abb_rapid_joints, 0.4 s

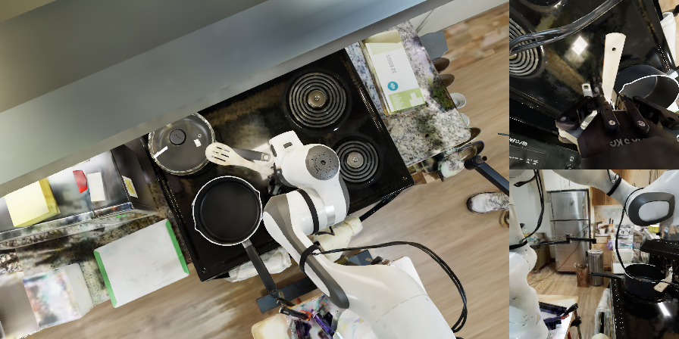R joints 11 -3 -7 -127 13 133 -49, 561 71 222, 16 18 -97, -72 70 1, 23. Camera 452 177 1271, 13 -6 -99, -41 -91 0
MoveAbsJ [10.8,-3.5,-6.8,-126.6,13.3,133.1,-48.9], vmax, fine, tool0;
g_MoveTo 23.2;

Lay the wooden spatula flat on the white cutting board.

MoveAbsJ [16.8,-6.7,-1.4,-128.3,13.6,130.0,-54.5], vmax, fine, tool0;
g_MoveTo 0.0;
